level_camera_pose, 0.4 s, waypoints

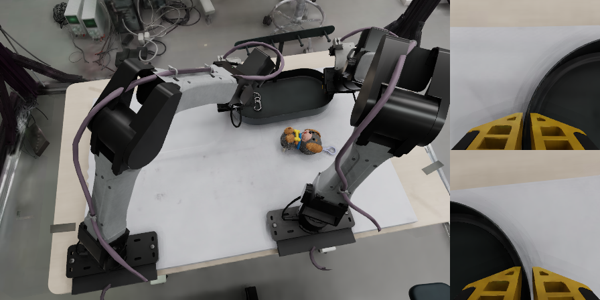R 305 649 545, -3 81 59, 100 -1 7, 6. L 17 660 496, -9 82 56, 99 -1 17, 4. Camera 696, 0 89 45, 100 0 0
R576662386497581559600499507006 L504665374491582556599499517004

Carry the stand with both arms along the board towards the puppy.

R576664389489578561599502516001 L506663376486578561598502519000
